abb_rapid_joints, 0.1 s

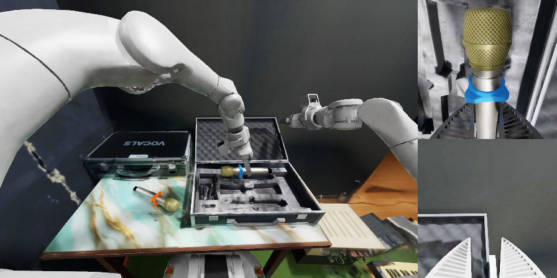R joints -48 -54 -2 -108 78 -58 -29, 577 -375 256, 86 1 -50, 1 -100 0, 42. L joints -42 -11 140 -65 78 -28 35, 381 -157 96, 2 -33 -94, 100 7 -1, 34. Base. Camera -114 26 597, 84 0 -55, 0 -100 0
T_ROB_R: MoveAbsJ [-47.8,-53.8,-2.3,-107.6,77.6,-57.7,-28.9], vmax, fine, tool0;
T_ROB_R: g_MoveTo 41.7;
T_ROB_L: MoveAbsJ [-42.4,-10.6,139.9,-65.0,78.3,-28.4,35.0], vmax, fine, tool0;
T_ROB_L: g_MoveTo 34.2;
Set_base [0.0,0.0,0.0];

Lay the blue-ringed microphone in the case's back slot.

T_ROB_R: g_MoveTo 41.4;
T_ROB_L: MoveAbsJ [-40.9,-10.8,138.4,-63.3,81.8,-28.8,36.0], vmax, fine, tool0;
T_ROB_L: g_MoveTo 0.0;
Set_base [-0.3,0.0,0.0];
